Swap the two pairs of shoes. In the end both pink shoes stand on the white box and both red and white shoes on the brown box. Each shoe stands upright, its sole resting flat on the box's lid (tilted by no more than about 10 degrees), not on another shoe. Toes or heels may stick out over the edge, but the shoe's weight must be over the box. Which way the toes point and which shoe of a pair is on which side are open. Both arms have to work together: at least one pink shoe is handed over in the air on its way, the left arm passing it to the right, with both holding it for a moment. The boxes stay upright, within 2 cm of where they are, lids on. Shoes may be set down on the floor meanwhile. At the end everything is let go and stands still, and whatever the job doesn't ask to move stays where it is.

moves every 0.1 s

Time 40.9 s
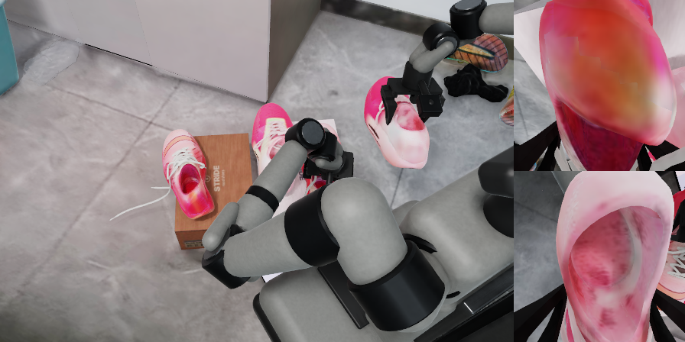C556 R586685406500596472400499496075e647596376 L544720394503595530401499514068e491661315

L499499502500500500477
L500499502500500500477
L500499502500500500477
hold
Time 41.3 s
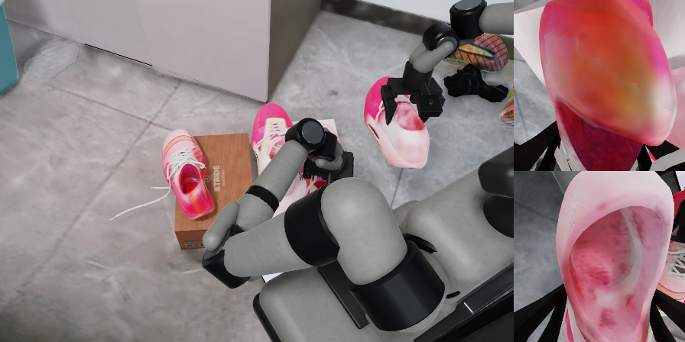C556 R586685406500596472400499496075e647596376 L544720394503595530401499514068e491661315

hold
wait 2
L500494500
L500488500
L499467500
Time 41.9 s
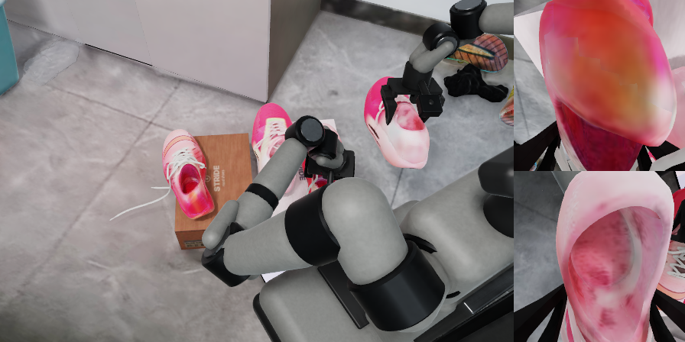C556 R586685406500596472400499496075e647596376 L545719393504596528401501513068e491660316

L498447502
L498435504
L496435503e486459508
L484439503502499501490e485458500
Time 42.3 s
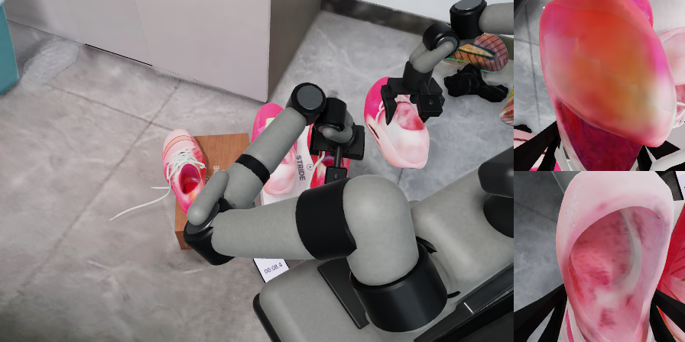C556 R586685406500596472400499496075e647596376 L546696393506596528401501515068e486646319

L470445503502497501490
R492501499 L448468502501494502490
R484503499 L437486501501493501490
R467506497 L431499499500492501490
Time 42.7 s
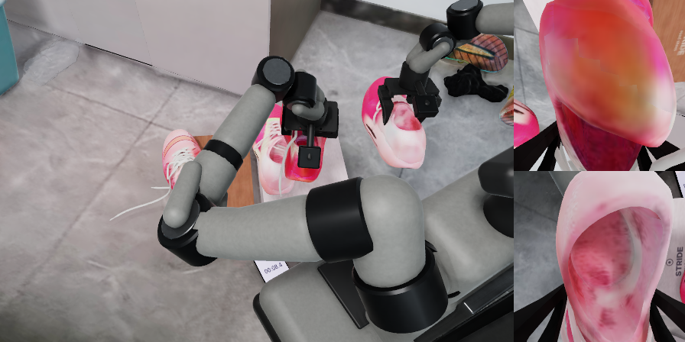C556 R584686406500596472400499497075e646597377 L529680395504595531400501509068e479633314

R453509494 L430504498499491500490
R446509493 L432504498500492500490
R446510493 L432504498500492500490e494508484
R448512494e475525522 L441517497499493499490
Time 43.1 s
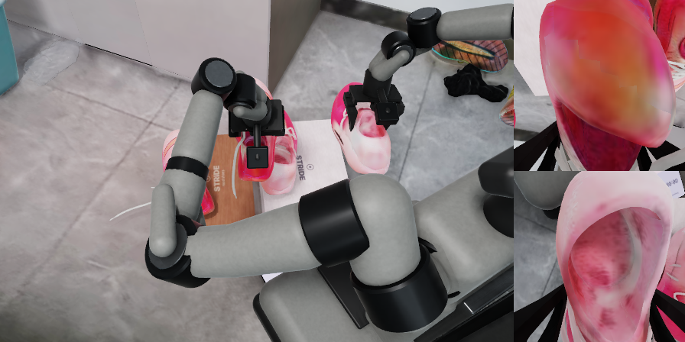C556 R563689405500596473400499496075e635602385 L497680395500595532400501496067e476636306

R449514495500501500490e474529521 L449530497499494499490
R463529493 L474549496498497499490
R474541492 L495559498
R487543499 L509558499500501497490
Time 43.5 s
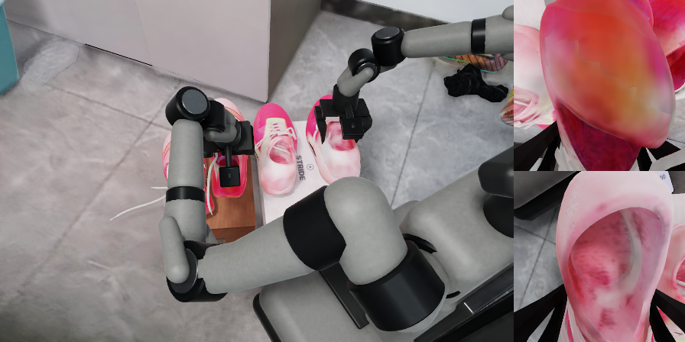C556 R550700403501596473400500496075e626613391 L485700394497595530400500491067e481653305

R493540499 L508553500e523544498
R497529498e496524504 L508535500e512521497
R497519498e499519502 L504518502
R497508500 L503504504
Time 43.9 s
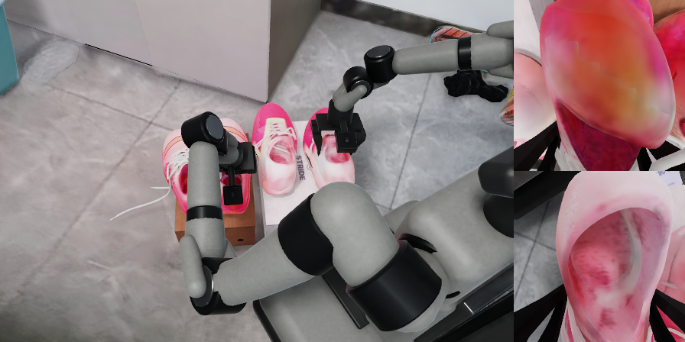C556 R549711403500596472400499497075e624620393 L486713393499596529400502491067e486664304

R498502500 L502500502e497496500
R497499501 L503498502e497495499
R497499501 L500497502
R497500501 L497497501
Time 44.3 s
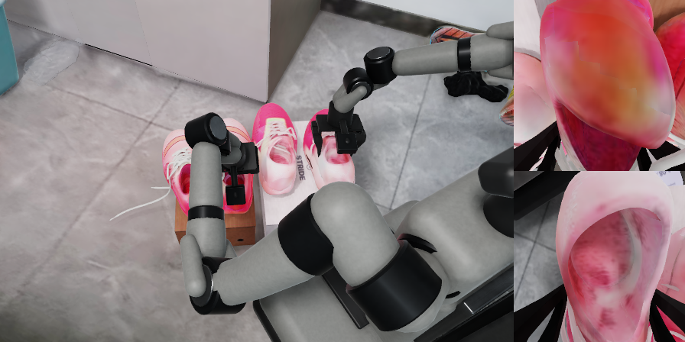C556 R549711402500596472400499497075e624621393 L488714394500595530400503492067e486663304

R497500501 L497497501
R498500500 L499498501
L500498502
L500498501
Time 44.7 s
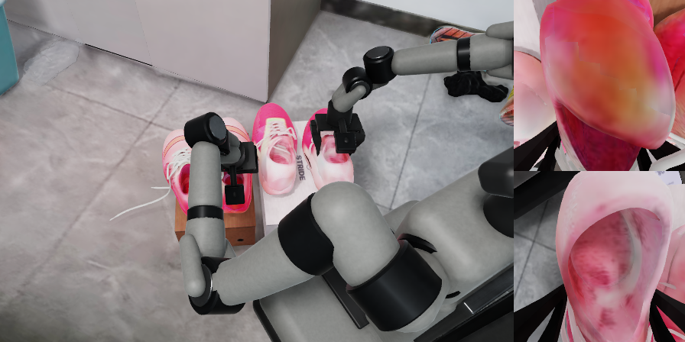C556 R549711403500596472400499497075e624621393 L487714394500595530400502492067e486663304

L500499501
hold
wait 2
R501505500503500498490 L502505500
R502510501506500496490 L503510500
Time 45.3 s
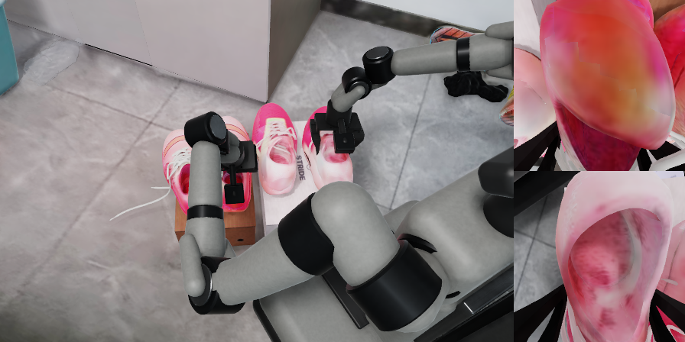C556 R549712404501597476400500498075e624621393 L487714395499595531400502492067e485663304

R502515497506499496490 L503516499501500500490e495493494
R503518495505499496490 L503520498e493489493
R501514496503499498490 L498516495
R500510495 L496510497
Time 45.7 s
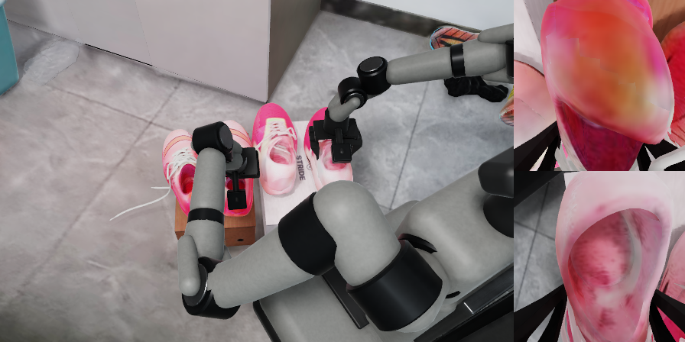C556 R549717404506598483400506498075e622622393 L488719395499595533400502492067e484661302

R500506496499500501516 L499506499499500500524
R501504497499500500516 L500504499500500500524e496493500
R502503498499500500513 L499502499500500500519e496493499
R502503498 L497503496
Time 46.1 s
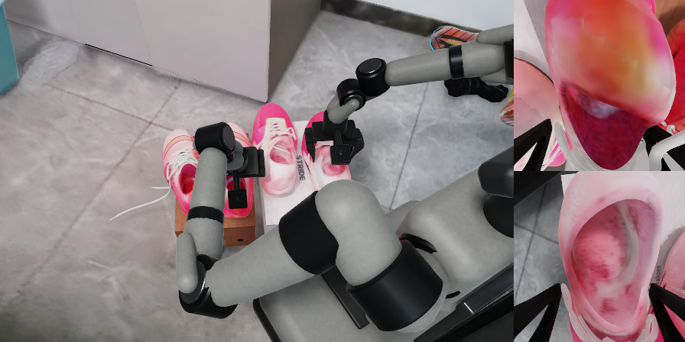C556 R548717403505598482400505497089e622623393 L489719396499594534400502493089e483659302

R503503498 L497505495
R503503498 L498505495
R502502498 L500504497
R501493499 L499493498
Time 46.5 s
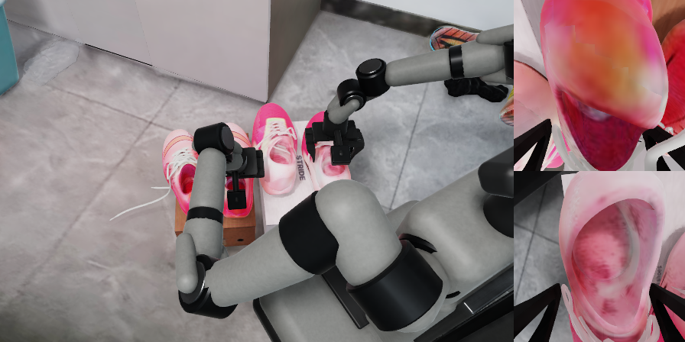C556 R549717403505598482400505497089e622622393 L488719395500594533400502492089e483658302

R499482500 L498482499
R496462499 L495463499
R493445501e512479497 L495445501e482459500
R493438499e515477496 L496438498e479446496
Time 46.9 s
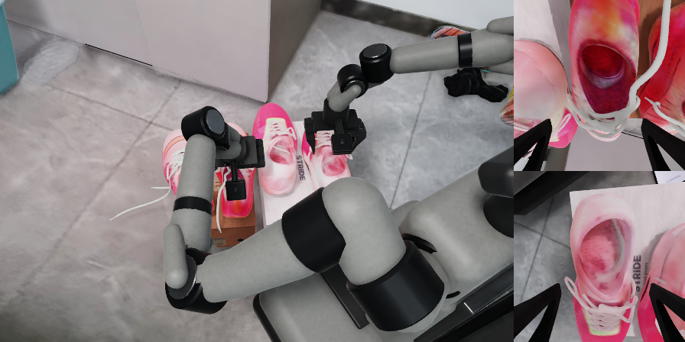C556 R546703402505598481400505497089e624617392 L488705394502595532400505492089e479650301

R497439496 L494439494501500503500
R502456494 L496455493
R501468497 L499471494
R501483499 L500487496
